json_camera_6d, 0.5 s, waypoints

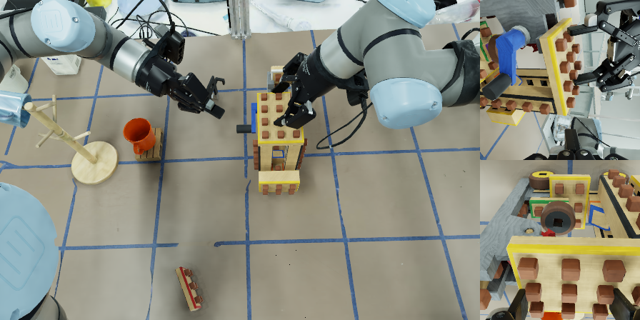R 81 -112 663, -47 32 82, -1 93 -37, 77. L -46 -98 635, 86 51 10, 25 -25 -93, 0. Camera 802, -5 -42 -91
{"right": {"position": [0.081, -0.112, 0.663], "rotation": [0.883, 0.179, 0.434, -0.006, 0.929, -0.370], "gripper": 0.077}, "left": {"position": [-0.046, -0.098, 0.635], "rotation": [0.448, -0.826, 0.343, 0.255, -0.250, -0.934], "gripper": 0.000}}

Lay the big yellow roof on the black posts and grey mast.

{"right": {"position": [0.082, -0.108, 0.667], "rotation": [0.883, 0.184, 0.433, -0.007, 0.926, -0.378], "gripper": 0.088}, "left": {"position": [-0.047, -0.099, 0.635], "rotation": [0.447, -0.827, 0.341, 0.255, -0.248, -0.935], "gripper": 0.000}}
